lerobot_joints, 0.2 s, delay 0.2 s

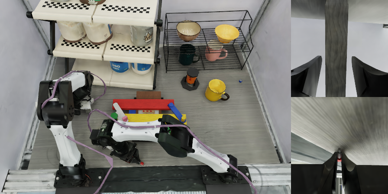R joints 76 142 118 -82 -2 14, 69 69 14, -12 -24 -96, 89 -46 0, 6. L joints -2 115 73 -63 -46 68, 300 443 85, -17 72 -67, -97 -24 -2, 56. Camera -193 21 953, 53 0 -85, -2 -100 -1
{"right_j1.pos": 76.3, "right_j2.pos": 141.9, "right_j3.pos": 117.9, "right_j4.pos": -81.7, "right_j5.pos": -2.2, "right_j6.pos": 13.7, "right_grip.pos": 6, "left_j1.pos": -2.2, "left_j2.pos": 114.7, "left_j3.pos": 72.9, "left_j4.pos": -62.9, "left_j5.pos": -46.0, "left_j6.pos": 67.9, "left_grip.pos": 54}

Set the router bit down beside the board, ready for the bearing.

{"right_j1.pos": 76.3, "right_j2.pos": 141.9, "right_j3.pos": 117.9, "right_j4.pos": -81.7, "right_j5.pos": -2.2, "right_j6.pos": 13.7, "right_grip.pos": 0, "left_j1.pos": -8.8, "left_j2.pos": 115.7, "left_j3.pos": 82.9, "left_j4.pos": -77.9, "left_j5.pos": -44.0, "left_j6.pos": 59.2, "left_grip.pos": 54}
